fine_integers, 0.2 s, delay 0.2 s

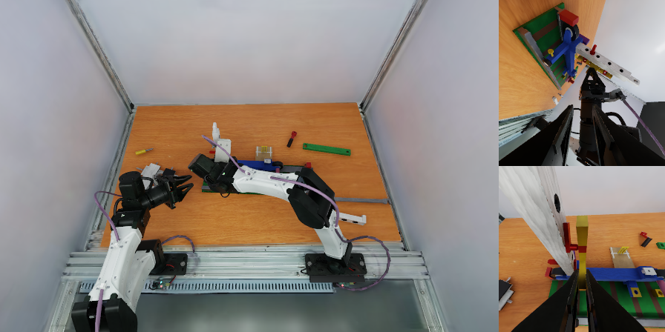R 348 79 155, 86 -3 -50, -4 -100 0, 7. L 229 193 183, 61 -73 -30, 53 10 84, 27. Camera -173 -9 944, 52 0 -85, 0 -100 0
34797,7901,15495,27057,-487,15577,745,22872,19338,18349,15581,10553,1404,2704

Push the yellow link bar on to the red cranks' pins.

34681,8330,15200,27116,-466,15558,0,22871,19339,18340,15576,10551,1407,2704
